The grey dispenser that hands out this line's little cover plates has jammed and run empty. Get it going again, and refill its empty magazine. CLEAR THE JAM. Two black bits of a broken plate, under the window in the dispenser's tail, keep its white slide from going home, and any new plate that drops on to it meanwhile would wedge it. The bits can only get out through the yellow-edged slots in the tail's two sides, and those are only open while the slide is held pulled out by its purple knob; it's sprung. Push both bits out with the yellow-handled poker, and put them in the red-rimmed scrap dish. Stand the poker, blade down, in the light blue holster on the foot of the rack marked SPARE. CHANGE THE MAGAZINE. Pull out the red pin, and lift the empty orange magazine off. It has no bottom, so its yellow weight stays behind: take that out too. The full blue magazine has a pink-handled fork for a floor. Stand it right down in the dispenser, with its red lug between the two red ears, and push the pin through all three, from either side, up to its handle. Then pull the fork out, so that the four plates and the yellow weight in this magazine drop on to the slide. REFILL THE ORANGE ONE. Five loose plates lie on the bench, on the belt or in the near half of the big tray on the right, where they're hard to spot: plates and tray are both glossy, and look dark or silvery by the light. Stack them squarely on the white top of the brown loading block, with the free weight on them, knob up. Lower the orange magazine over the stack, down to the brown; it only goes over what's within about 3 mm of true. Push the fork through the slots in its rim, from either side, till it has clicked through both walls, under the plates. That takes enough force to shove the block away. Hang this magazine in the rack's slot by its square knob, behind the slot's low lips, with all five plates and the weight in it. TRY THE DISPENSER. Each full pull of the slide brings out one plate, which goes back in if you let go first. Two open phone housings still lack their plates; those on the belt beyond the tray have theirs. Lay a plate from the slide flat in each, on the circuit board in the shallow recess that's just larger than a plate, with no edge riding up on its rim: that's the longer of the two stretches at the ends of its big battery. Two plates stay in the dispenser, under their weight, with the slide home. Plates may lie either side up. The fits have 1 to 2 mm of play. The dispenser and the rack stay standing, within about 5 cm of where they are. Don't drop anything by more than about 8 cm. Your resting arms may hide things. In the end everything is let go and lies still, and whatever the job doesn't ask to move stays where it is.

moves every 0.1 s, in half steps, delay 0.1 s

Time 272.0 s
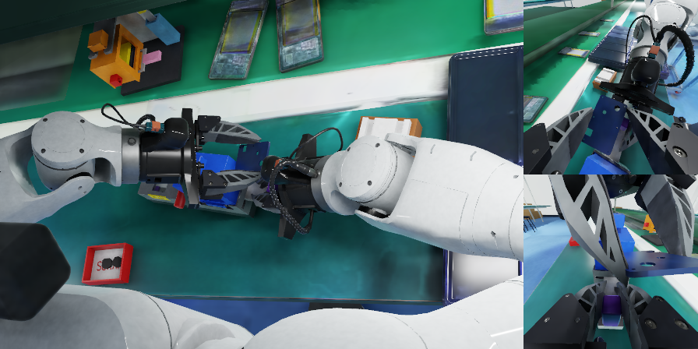C555 R403693341413541526528499596018e519634283 L413677345576564510514499401050e301608296

R502504500 L502494502
R502504500 L502494502
R502504500 L502494502
R502504500 L502494502
R502504500 L500496502
R502504500
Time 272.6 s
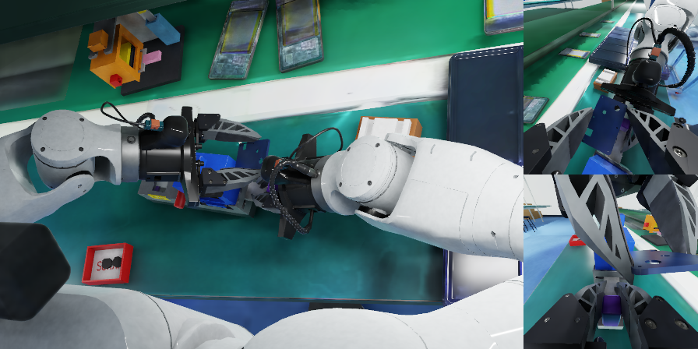C555 R403693341413541526528499596018e519634283 L413676346577563510513499401050e301608297

R502504500
R502504500
R502504500
R502504500
R502504500
R502504500
R502504500
R502504500
R502504500 L501502506502500502490e502504502
R502504500 L502506524507502505490e507514511
R502504500 L506514548513506509490e516530525
R502504500 L509518576517506513490e527544538
